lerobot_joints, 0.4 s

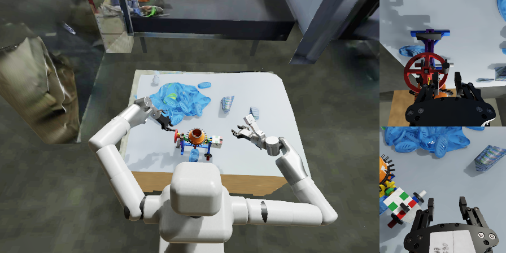R joints 3 81 -6 -117 74 33 12, 468 -243 241, 68 51 -54, 60 -80 1, 40. L joints -107 34 127 -65 121 -4 67, 505 151 181, -5 -50 -87, 99 -10 0, 26. Camera -122 19 1243, 51 1 -86, 3 -100 1
{"right_j1.pos": 2.9, "right_j2.pos": 81.0, "right_j3.pos": -6.4, "right_j4.pos": -116.8, "right_j5.pos": 73.7, "right_j6.pos": 32.8, "right_j7.pos": 11.7, "right_grip.pos": 58, "left_j1.pos": -107.2, "left_j2.pos": 34.2, "left_j3.pos": 126.8, "left_j4.pos": -65.1, "left_j5.pos": 121.3, "left_j6.pos": -4.1, "left_j7.pos": 66.8, "left_grip.pos": 37}

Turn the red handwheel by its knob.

{"right_j1.pos": 19.2, "right_j2.pos": 73.5, "right_j3.pos": -18.2, "right_j4.pos": -116.7, "right_j5.pos": 61.4, "right_j6.pos": 38.6, "right_j7.pos": 22.3, "right_grip.pos": 0, "left_j1.pos": -107.2, "left_j2.pos": 34.2, "left_j3.pos": 126.8, "left_j4.pos": -65.1, "left_j5.pos": 121.3, "left_j6.pos": -4.1, "left_j7.pos": 66.8, "left_grip.pos": 37}
